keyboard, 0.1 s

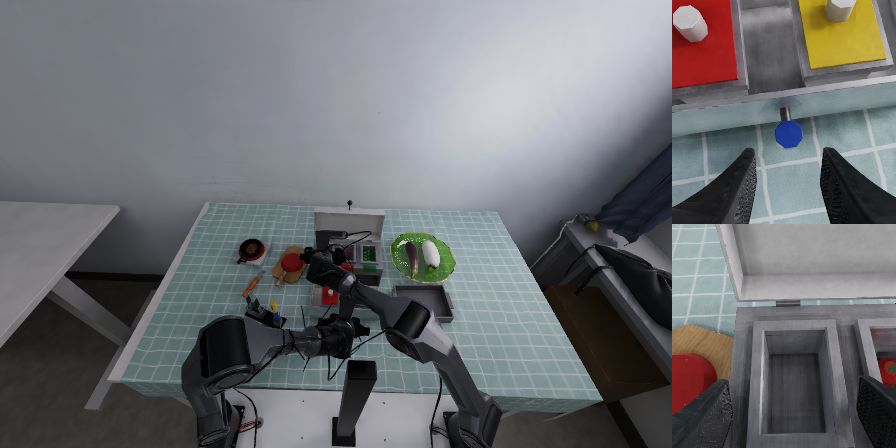R -21 719 567, 3 65 76, 100 -1 -4, 70. L 46 791 360, 9 82 56, 98 1 -18, 35. Camera 865, 2 71 70, 100 -2 0

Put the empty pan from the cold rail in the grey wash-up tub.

R> f2 w3
